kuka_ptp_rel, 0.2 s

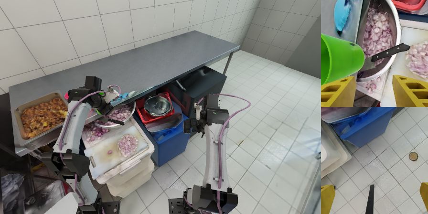R joints -13 77 97 -83 -5 -10, 273 -276 309, 45 0 -89, -2 -100 0, 94. L joints -5 103 121 -74 0 40, 428 197 321, 56 -5 -83, -59 -72 -36, 39. Camera -127 -69 877, 70 -4 -71, -5 -100 1

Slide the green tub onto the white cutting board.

L: PTP_REL {A1 1.20, A2 -0.95, A3 -2.24, A4 4.55, A5 0.77, A6 -6.35}
L: GRIP(39.8)
